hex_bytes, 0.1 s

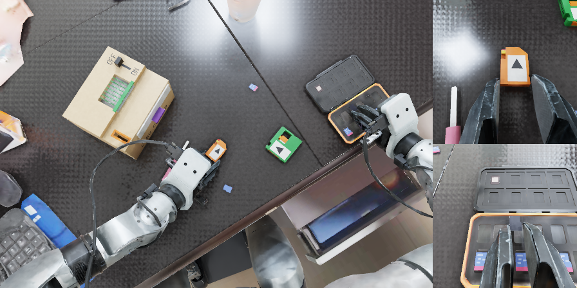R 260 690 204, -48 54 69, 83 2 56, 9. L -22 703 115, 53 54 65, 77 -1 -63, 25. Camera 720, -1 98 20, 100 1 0

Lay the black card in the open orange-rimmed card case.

7CC8248067EC80A80CFFF800800800800800800FFF
